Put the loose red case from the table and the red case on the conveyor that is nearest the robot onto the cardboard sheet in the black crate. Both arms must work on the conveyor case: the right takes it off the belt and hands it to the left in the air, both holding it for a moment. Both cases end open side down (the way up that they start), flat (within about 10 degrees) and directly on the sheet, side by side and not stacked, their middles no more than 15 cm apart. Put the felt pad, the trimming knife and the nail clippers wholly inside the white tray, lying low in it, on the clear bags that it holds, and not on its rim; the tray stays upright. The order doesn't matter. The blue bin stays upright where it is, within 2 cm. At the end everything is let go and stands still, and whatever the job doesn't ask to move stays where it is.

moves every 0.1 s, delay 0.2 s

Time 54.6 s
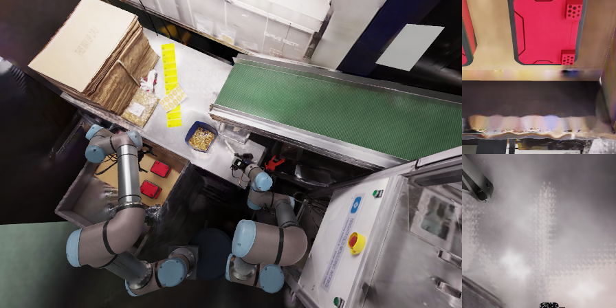C576 R505826332463570561415500448012 L398799310567567466545500589087

R471500572508555502490
R474507575508552502490
R484511575506538501490
R493514574505526501490
R499518559503515501490
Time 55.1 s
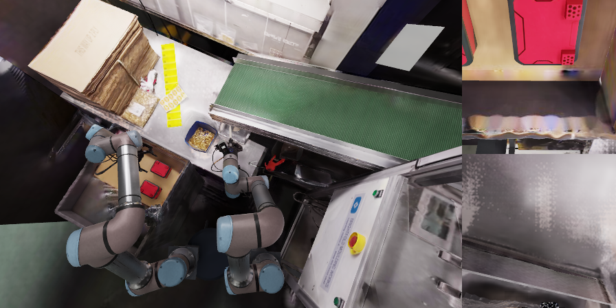C576 R497824354503565576400501503012 L398799310567567466545500589087

R502521545502507500490
R503517529501503500515
R502512517500501500515
R502506509500501500515
R502502504500501500515
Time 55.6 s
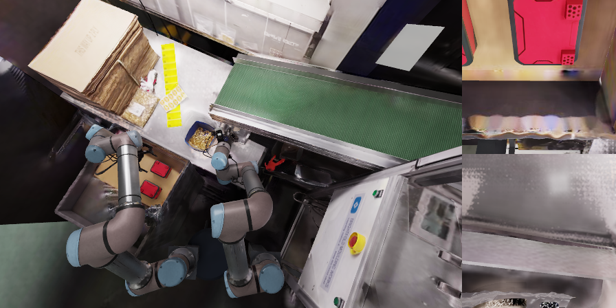C576 R495830371516563576402500520012 L398799310567567466545500589087

R501501502500501500514
hold
hold
hold
hold
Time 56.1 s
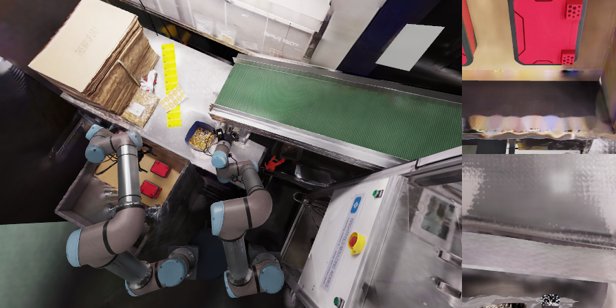C576 R496831372516563576402500521027 L398799310567567466545500589087

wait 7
R498491492
R497483484
R497472466500503501500
R497464450499506501500
R511472444496520503505
R524482443493532505505
R536493445491543507509
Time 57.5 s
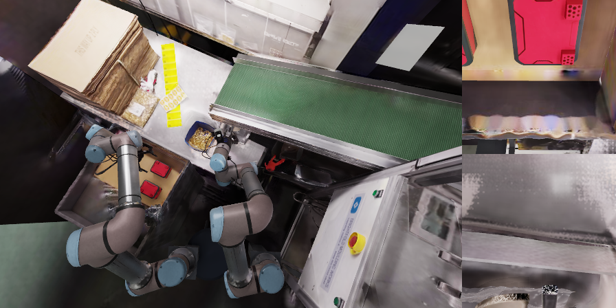C576 R495826366518564575403500523027 L398799310567567466545500589087

R544501448490550508509
R548504449490554508510
R550506450490556509508
R550505451491557510510
R550506451492557511508
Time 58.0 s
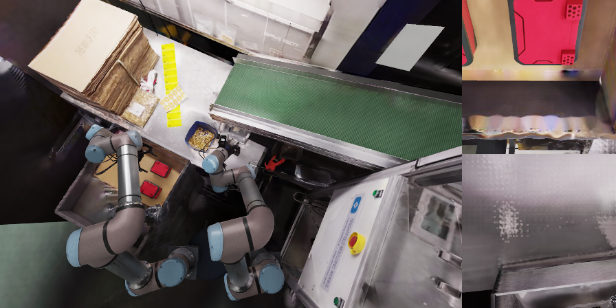C576 R505824349541573555421497562035 L398799310567567466545500589087

R551506451493557512511
R550506451494557512509
R548506453495556512510
R546506454496554512508
R539505462497546511507
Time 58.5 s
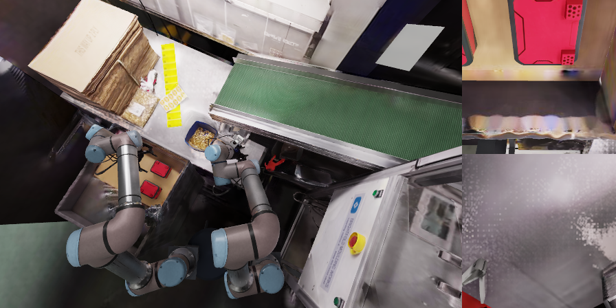C576 R520827335554582519469498595045 L398799310567567466545500589087

R532504468498538509505
R522502479499526506500
R513500487500516504500
R507499494500509502500
R504499497500504501500
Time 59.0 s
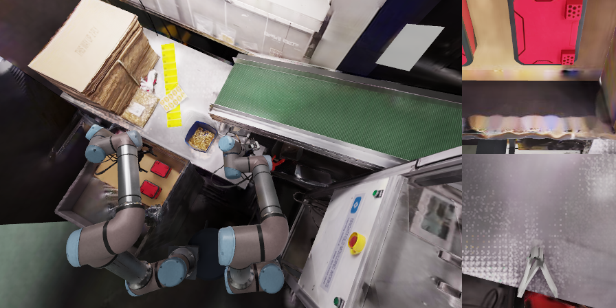C576 R531829324548588493514500599052 L398799310567567466545500589087

R502499499
R502499500
hold
hold
hold
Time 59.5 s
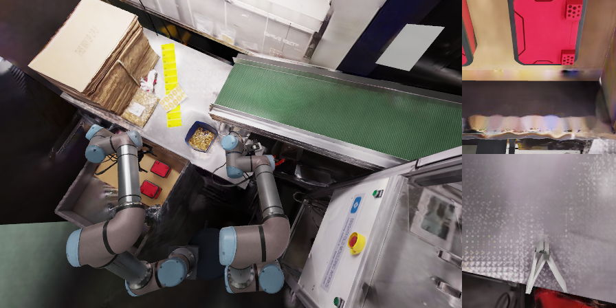C576 R532829322546588491519500598053 L398799310567567466545500589087

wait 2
R499511500
R498521500
R498534500
R497545498
R497543498
R498538498
R498526498500501500486
R498515498500501500486
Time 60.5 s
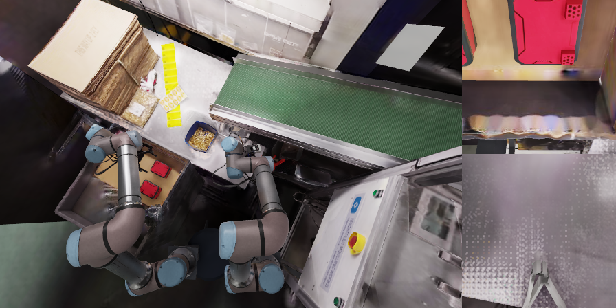C576 R532837323546588491519500598053 L398799310567567466545500589087

R498508498500501500473
R498504499500500500473
R498503499500500500467
R498503499499500500474
R499503498499500500480
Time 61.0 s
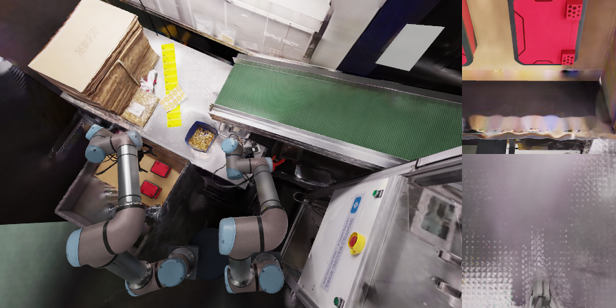C576 R532841323546588491520500598036 L398799310567567466545500589087

R499503498499500500487
R499503498499500500492
R499503498
R499503498
R499503498
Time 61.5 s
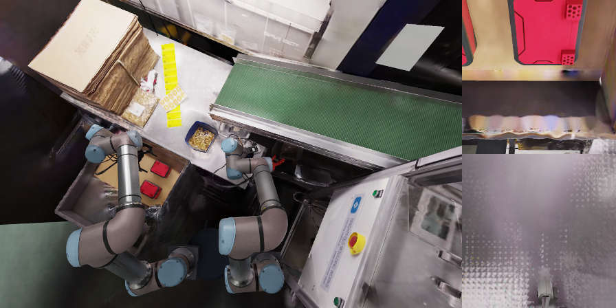C576 R532841323546588491520500598014 L398799310567567466545500589087

R499503498
R499503498
R499503498
R499503498
R499503498499500500487
R499503498499500500487
R499503498499500500487
R499503498
R499503498500500500488
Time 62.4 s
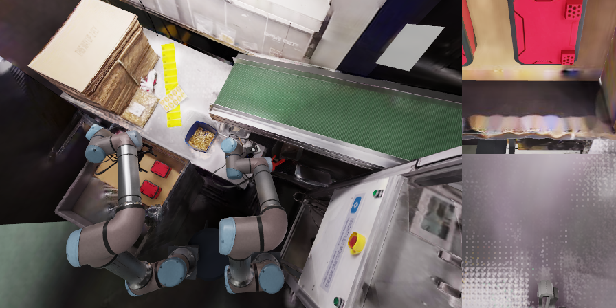C576 R531841323546588491520500598013 L398799310567567466545500589087

R499503498500500500488
R499503499500500500488
R499503499
R499502498
R499502498
R498491495
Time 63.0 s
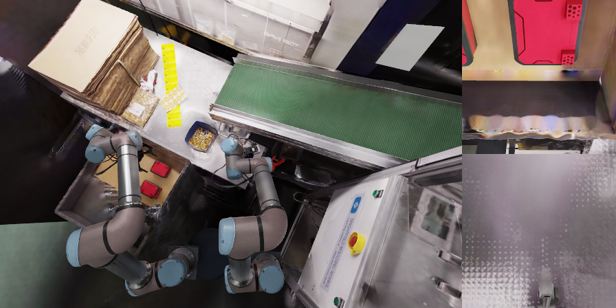C576 R531841323546588491520499598012 L398799310567567466545500589087

R496479493
R493456485
R490435479
R478431481500492495490
R468432485500484489490
R457453499500474481490
R449473513501465475490
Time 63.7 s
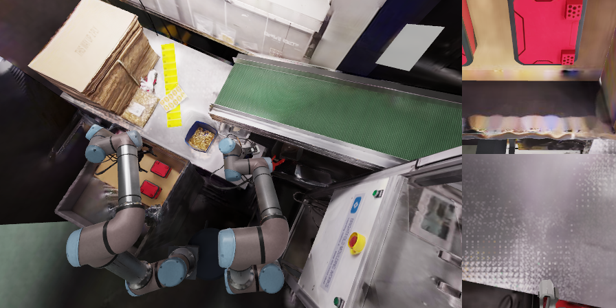C576 R529829319547588491518500598012 L398799310567567466545500589087

R448490532503460471490
R449502547505456469490
R454508565507455468490
R459510578510454468490
R473510586510460473490
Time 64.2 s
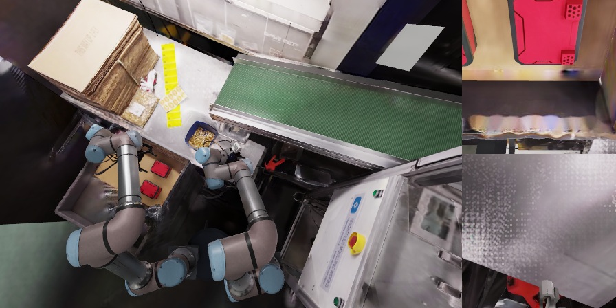C576 R515820324567573514482498598012 L398799310567567466545500589087

R486508589509466477490
R503505585506477484490
R516504580504486489490
R522508569502493493490
R523512558501497496490
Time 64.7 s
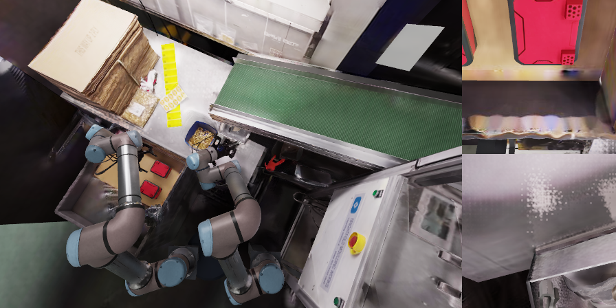C576 R508823350571552548445499583012 L398799310567567466545500589087

R519517542
R513520528
R508517517500500500530
R505512509500500500530
R503508504500500500530
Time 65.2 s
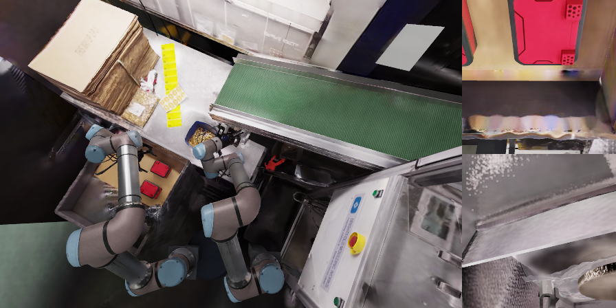C576 R513826366571548551441500581012 L398799310567567466545500589087

R502505502500500500530
R501503501500500500527
R501502500500500500511
hold
hold
